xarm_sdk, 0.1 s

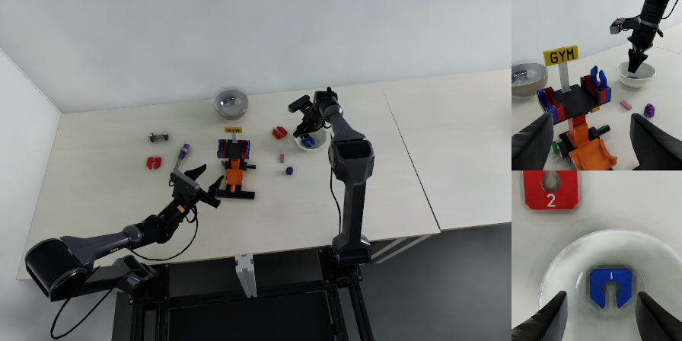R 486 -277 77, 18 8 -98, 51 -86 3, 51. L 264 76 213, 76 -61 -23, -63 -77 -5, 60. Camera -156 -33 998, 47 -3 -88, -9 -100 -1
right.set_servo_cartesian([485.6, -276.9, 77.4, 178.4, -11.0, 31.3])
right.set_gripper_position(432)
left.set_servo_cartesian([264.0, 76.4, 213.1, -167.9, -76.4, -50.9])
left.set_gripper_position(512)

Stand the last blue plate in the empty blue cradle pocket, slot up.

right.set_servo_cartesian([486.0, -285.5, 72.2, 180.2, -11.8, 32.5])
right.set_gripper_position(445)
left.set_servo_cartesian([264.1, 76.5, 213.1, -168.0, -76.4, -50.7])
left.set_gripper_position(518)
